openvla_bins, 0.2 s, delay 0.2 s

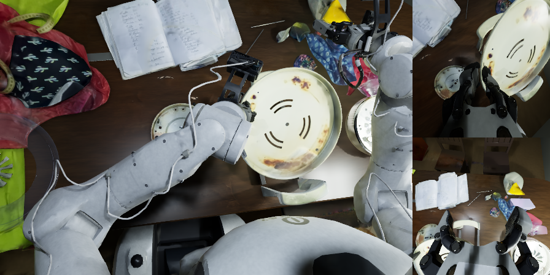R 306 -273 700, -27 -67 69, 96 -15 23, 120. L 83 -80 726, 27 -30 91, 91 39 -14, 4. Camera 858, 22 -23 -95

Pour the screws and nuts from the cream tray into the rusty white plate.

128 128 128 128 128 128 255 131 137 142 105 128 111 0
